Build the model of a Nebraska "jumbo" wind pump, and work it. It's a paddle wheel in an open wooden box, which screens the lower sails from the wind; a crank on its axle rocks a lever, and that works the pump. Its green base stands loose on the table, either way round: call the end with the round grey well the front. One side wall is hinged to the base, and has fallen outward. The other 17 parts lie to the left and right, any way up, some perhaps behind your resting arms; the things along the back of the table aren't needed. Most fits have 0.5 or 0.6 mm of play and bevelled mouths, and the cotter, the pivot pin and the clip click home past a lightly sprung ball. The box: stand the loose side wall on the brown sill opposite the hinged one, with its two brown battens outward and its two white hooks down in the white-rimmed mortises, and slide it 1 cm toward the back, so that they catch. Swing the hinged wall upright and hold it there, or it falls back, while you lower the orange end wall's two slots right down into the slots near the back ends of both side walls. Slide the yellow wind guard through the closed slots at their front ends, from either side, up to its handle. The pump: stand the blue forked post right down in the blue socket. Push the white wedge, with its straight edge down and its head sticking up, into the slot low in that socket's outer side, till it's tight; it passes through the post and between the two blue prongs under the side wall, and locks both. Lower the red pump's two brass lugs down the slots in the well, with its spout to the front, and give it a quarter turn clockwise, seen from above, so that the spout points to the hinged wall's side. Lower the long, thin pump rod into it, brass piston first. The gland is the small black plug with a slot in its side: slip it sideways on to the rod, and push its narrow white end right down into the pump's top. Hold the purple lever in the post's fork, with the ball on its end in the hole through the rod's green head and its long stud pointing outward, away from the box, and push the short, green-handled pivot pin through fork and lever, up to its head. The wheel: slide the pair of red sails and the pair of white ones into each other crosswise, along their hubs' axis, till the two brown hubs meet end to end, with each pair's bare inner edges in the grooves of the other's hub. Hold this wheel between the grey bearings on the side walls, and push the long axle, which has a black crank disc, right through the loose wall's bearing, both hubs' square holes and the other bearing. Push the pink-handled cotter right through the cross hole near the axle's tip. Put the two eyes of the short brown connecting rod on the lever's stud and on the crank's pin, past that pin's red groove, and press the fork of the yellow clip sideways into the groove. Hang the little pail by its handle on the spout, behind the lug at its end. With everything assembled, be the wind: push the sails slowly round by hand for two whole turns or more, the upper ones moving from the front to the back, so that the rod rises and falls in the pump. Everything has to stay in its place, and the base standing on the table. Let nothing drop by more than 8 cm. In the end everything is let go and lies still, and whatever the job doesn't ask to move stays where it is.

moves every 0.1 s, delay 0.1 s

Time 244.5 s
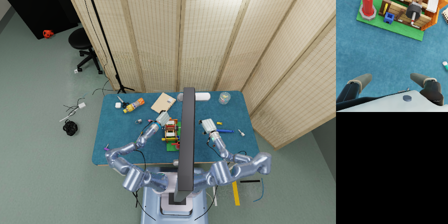C560 R561802387467593517472474592064e626738302 L482809414472579555579487560033e412761322

R525481492505495487500 L484511512493487495500
R522484495505496490500 L486509510495489497500
R521485495504496490500 L489510509495490496500
R526482493505495487500 L486513510493488495500
R521484495505496489500e500481480 L487510508495490496500
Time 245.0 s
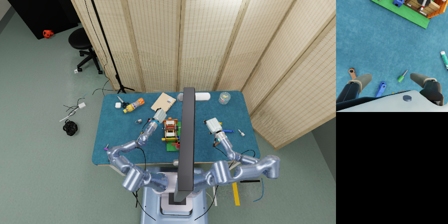C560 R570795384481596522461472588064e628728295 L476814418469585542567488574033e414761325

R522485494504496489500e499481478 L489511508495490496500
R525480492505494487500 L487517508493487494500
R522484495505496489500 L488513507494489496500
R521486495504496489500 L489517506494489496500e509499508
R521484494504496489500 L487522507493487494500
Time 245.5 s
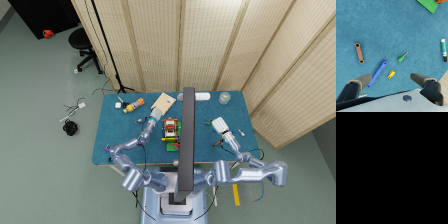C560 R580786381496596529450473582064e627717286 L469820422470591527550491586033e418762328

R518487497504497490500 L488517505495491497500
R508495499502499496500 L493515503496493497500
R502499500 L494516503496493497500
L493517503495493497500
L495513502496494497500
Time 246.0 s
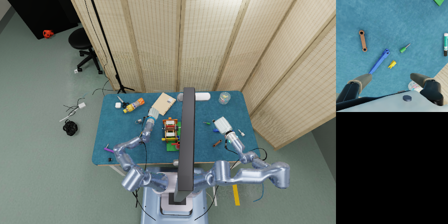C560 R585783380503595532445475579064e625711283 L463829424472595515535496594033e422763331

L499507501498497498500
L500507501499498499500
L499508501499498499500
L499508501498497499500
L500507501498498498500
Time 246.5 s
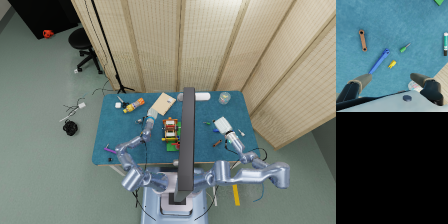C560 R585783380503594533445475579064e625711283 L461833424473596510529498596033e424765331

L500507501499498498500
L498508500499497499500
L500506500
L501503500
hold
